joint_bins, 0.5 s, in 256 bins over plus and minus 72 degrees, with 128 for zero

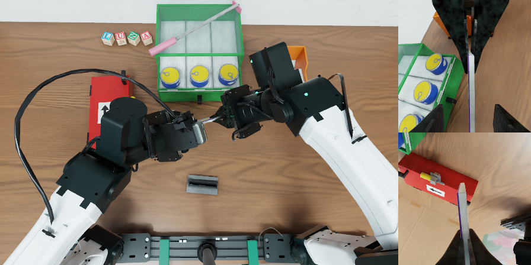R joints 26 89 79 -53 -33 95, 294 -12 235, 12 64 -76, -86 -32 -40, 5. L joints -28 60 47 -21 24 45, 269 45 251, 50 -70 -51, -86 -30 -42, 41. Camera 72 39 785, 32 -2 -95, 0 -100 3

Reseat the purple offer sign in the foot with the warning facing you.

128 128 128 128 128 128 0 124 135 127 137 126 125 108
